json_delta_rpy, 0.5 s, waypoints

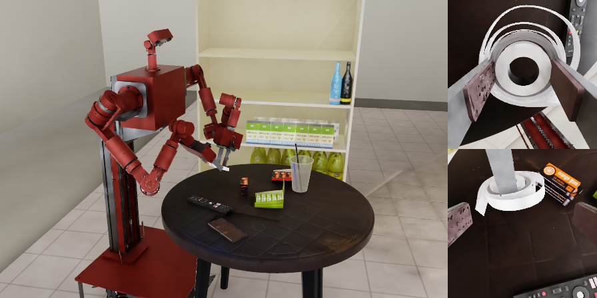R 284 -7 145, 29 62 -73, 88 -48 -5, 94. L 296 59 113, -14 -42 -90, -28 -85 44, 46. Camera 946 -1676 871, -32 88 -34, 94 34 0

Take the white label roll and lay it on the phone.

{"right": {"position": {"x": -1.2, "y": 16.8, "z": 14.1}, "rotation": {"roll": 2.1, "pitch": -4.3, "yaw": 10.2}}, "left": {"grip": 0.01}}
